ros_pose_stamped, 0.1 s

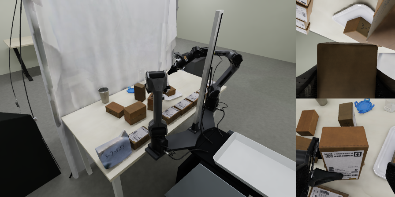R 256 -116 318, 60 34 -73, 28 -94 -20, 99. L 277 -53 186, 21 -86 -46, 88 37 -30, 54. Camera -414 759 815, 60 -57 -56, -69 -73 0
right_pose: {position: {x: 0.2564, y: -0.1157, z: 0.3177}, orientation: {x: -0.923, y: -0.099, z: -0.341, w: 0.146}}
right_gripper: {position: 0.0987}
left_pose: {position: {x: 0.2773, y: -0.0531, z: 0.1857}, orientation: {x: 0.405, y: 0.753, z: -0.387, w: 0.344}}
left_gripper: {position: 0.0540}

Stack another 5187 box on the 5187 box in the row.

right_pose: {position: {x: 0.2571, y: -0.1137, z: 0.3186}, orientation: {x: -0.923, y: -0.094, z: -0.340, w: 0.153}}
right_gripper: {position: 0.0992}
left_pose: {position: {x: 0.2727, y: -0.0570, z: 0.1905}, orientation: {x: 0.421, y: 0.741, z: -0.395, w: 0.345}}
left_gripper: {position: 0.0415}
